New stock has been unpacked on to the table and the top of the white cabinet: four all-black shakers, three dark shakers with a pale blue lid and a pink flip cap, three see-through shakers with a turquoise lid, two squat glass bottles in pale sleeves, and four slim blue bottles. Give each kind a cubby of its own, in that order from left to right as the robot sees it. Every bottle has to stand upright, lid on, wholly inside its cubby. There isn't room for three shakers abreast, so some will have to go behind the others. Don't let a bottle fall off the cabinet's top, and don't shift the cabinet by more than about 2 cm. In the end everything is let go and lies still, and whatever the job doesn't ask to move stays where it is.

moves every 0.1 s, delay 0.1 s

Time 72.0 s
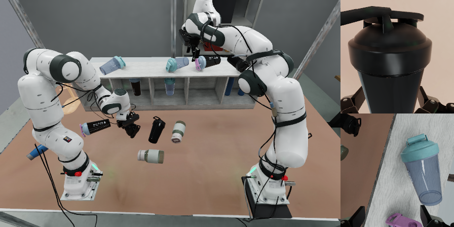C545 R535629507489597521469476592089e599590392 L420737449491599511424500435085e389578388

R508498485497514498500
R506497485497512499500
R504497486497511499500
R503497486497511499500
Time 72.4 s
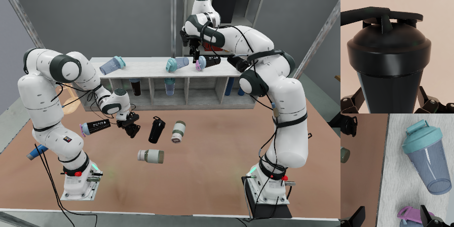C545 R538631504496598520483480597089e599589390 L420737449491599511424500435085e389578388

R501496489498508499500
R501497491498512499500
R502497491499518498500
R502496493499514499500
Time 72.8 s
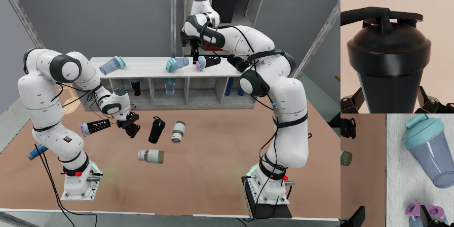C545 R539632501499598517495483598089e599589389 L420737449491599511424500435085e389578388

R500495496500508499500
R498495499500503499500
R499495500
R498495500
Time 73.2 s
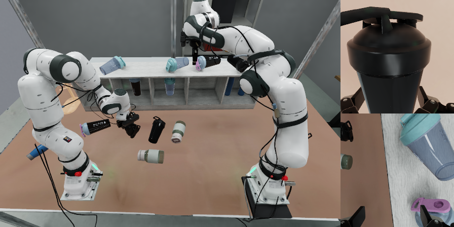C545 R540632500502599516504483599089e599589389 L420737449491599511424500435085e389578388

R497495501
R497495501
R497495501
R497497502
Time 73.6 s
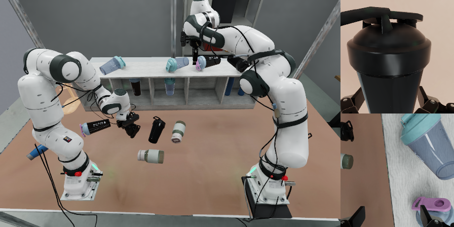C545 R540631499502599516505484599089e599589389 L420737449491599511424500435085e389578388

R497499503
R498501503
R499502503
R499501502
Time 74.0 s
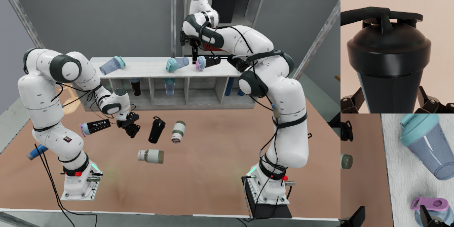C545 R539630500503598517504483598089e598590389 L420737449491599511424500435085e389578388

hold
hold
hold
hold
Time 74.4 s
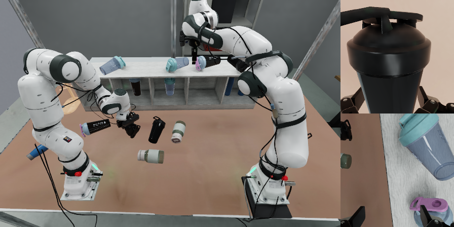C545 R539631500503598517504482598089e598590390 L420737449491599511424500435085e389578388

hold
hold
R499501498
R499501498
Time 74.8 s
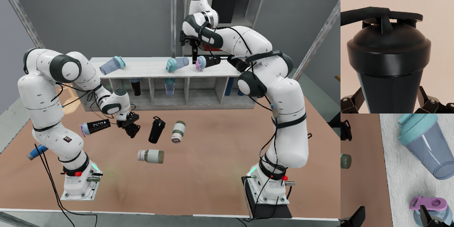C545 R540630501503598517505483598089e598590390 L420737449491599511424500435085e389578388

R499500498
R496501504504493501500
R493502510508486501500
R487503518511480502500
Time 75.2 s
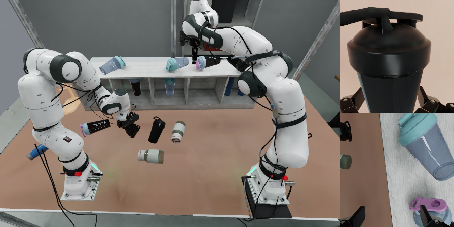C545 R539630501502598519503481598089e598590390 L420737449491599511424500435085e389578388

R485505520512477502500
R484505520512476502500
R484504519512476502500
R484503517511477502500
